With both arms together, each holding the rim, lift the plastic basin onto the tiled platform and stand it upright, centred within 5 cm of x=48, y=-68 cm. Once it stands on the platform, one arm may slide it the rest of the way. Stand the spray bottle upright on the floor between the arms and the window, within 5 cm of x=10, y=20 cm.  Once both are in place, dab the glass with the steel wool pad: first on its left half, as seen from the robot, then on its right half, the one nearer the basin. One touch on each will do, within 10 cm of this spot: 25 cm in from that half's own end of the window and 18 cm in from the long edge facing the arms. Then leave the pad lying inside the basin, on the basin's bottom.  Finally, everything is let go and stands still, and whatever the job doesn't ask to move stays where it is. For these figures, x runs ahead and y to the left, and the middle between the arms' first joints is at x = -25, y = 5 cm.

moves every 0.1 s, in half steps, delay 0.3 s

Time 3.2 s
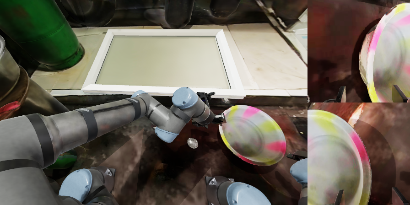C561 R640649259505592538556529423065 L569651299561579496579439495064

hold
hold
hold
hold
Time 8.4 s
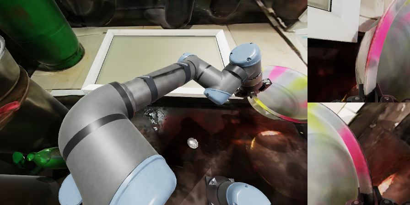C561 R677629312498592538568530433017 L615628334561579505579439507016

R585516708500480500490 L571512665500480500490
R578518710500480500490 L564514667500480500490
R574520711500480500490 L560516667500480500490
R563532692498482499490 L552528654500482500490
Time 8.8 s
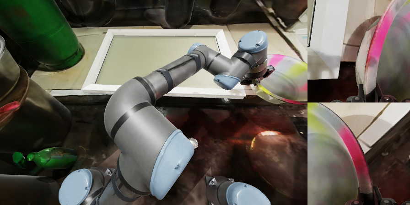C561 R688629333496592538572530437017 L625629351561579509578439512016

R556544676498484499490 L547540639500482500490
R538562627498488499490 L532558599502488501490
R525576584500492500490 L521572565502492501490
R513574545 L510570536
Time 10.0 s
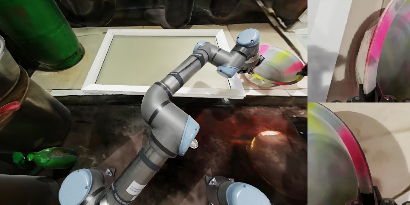C561 R701643371491592538579530447017 L636643381559579517576439521016

R501506498 L497504501
R501506498 L497504501500498500540
R501506498 L497504501500498500540
R501506498 L497504501498498499540
R501506498 L497504501499500502540
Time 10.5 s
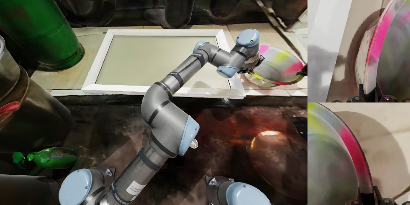C561 R701643371491592538579530447017 L636643381559579517576438521016

R501506498 L486484497497500501540
R501506498 L474464490500500500534
R501506498 L441428480497498501518
R500504500 L412394472497494501514
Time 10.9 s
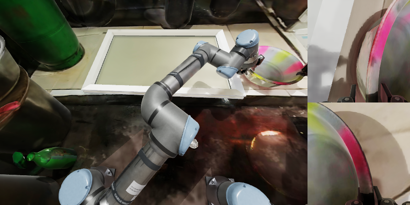C561 R701643371491592538579530447017 L636643381559579517576439522052

R498504499 L374384460490480503513
L346384450483468505506
L322404439474450507500
L306424431467438509500
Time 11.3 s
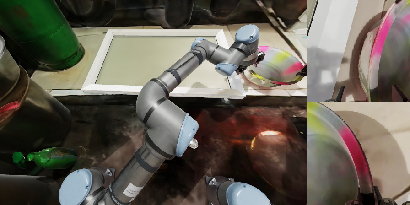C561 R701644371491592538579530447017 L629635379558580517576440524070

L296440424462428511500
L291452421459422513500
L287458419457418514500
L287462419457416514500
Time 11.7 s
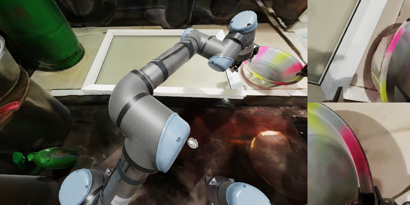C561 R701644371491592537579529447017 L607624372551584519571446546070

L287464419457416514500
L286464417457414514500
L286466417458414514500
L286466417459414513500
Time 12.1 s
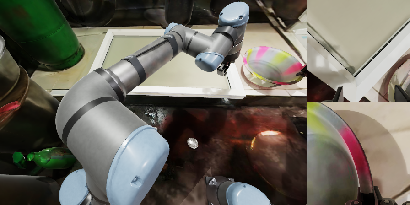C561 R701644371491592537579529447017 L582619363540590519552461576070

L288468417463412514500
L288468417465412515500
L288470417468412516500
L288470417470410517500
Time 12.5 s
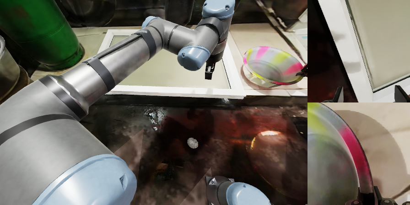C561 R701644371491592537579529447017 L556615353528595515523478595070

L286472417475410516500
L286472417477410517500
L286474417480408518500
L286476417482408521500
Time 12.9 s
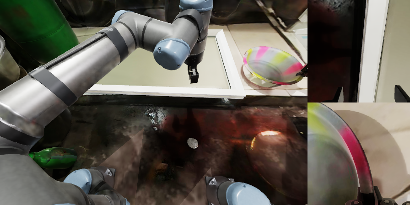C561 R701644371491592537579529447017 L531611344517598510487492599070

L288478417485408522500
L288478417487408523500
L288478417490408526500
L288480417492408527500
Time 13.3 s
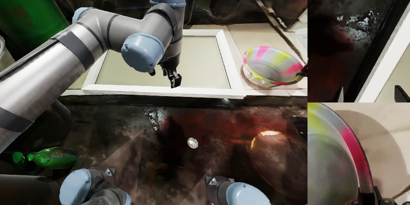C561 R701644371491592537579529447017 L508608335507599507456497590070

L288480417494408528500
L288482415494408528500
L289482414496408528500
L290484410498410529500
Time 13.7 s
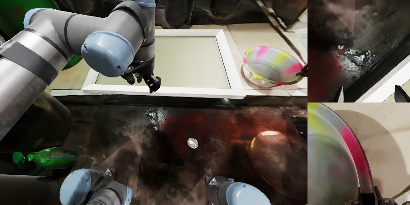C561 R701644371491592537579529447017 L479605325493600502423494563070

L292486406498414529500
L293488402500416530500
L297492397500420528500
L299494392503422527500
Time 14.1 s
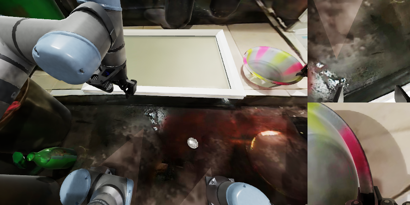C561 R701644371491592537579529447017 L454603315482598496406484530070

L303496387505428527500
L305498381506432525500
L309502376507436526500
L313506371509440527500
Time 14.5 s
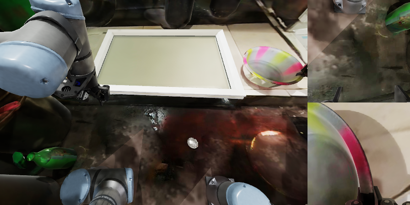C561 R701644371491592537579529447017 L429601303473596489404473498070

L316508368509444527500
L319510367511448528500
L323512367510450525500
L329514369510454525500
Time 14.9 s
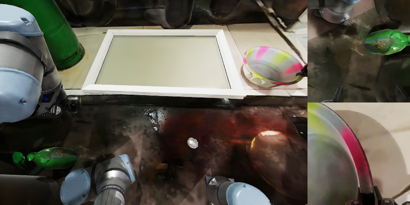C561 R701644371491592537579529447017 L405601288467593484411463472070

L351526385509462521500
L370540401506468517500
L404544426504478512500
L430546448503486510500
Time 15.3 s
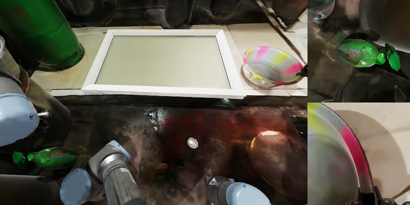C561 R701644371491592537579529447017 L384603273461590481423457453070

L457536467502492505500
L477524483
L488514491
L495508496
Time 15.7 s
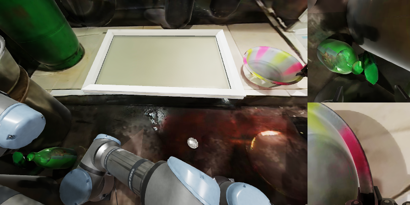C561 R701644371491592537579529447017 L373608265459589479430454446070

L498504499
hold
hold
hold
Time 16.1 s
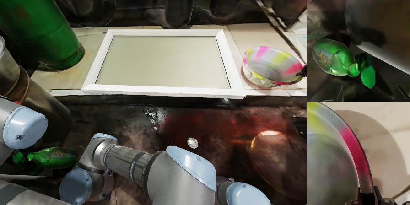C561 R701644371491592537579529447017 L371610264458588479430454445070

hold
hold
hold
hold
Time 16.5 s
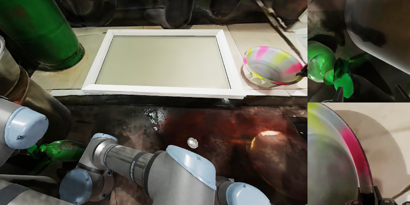C561 R701644371491592537579529447017 L371610264458588479430454445070

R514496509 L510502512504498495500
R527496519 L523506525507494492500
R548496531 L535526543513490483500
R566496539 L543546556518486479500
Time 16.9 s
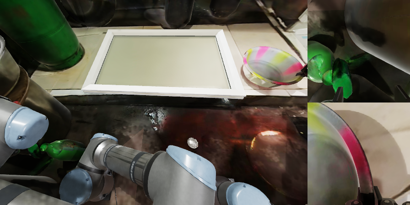C561 R701644371491592537579529447017 L371610264458588479430454445070

R579496546 L527572542516488480500
R586496549 L509590527512490485500
R586496549 L493598508508494490500
R586496549 L480600497504496495500
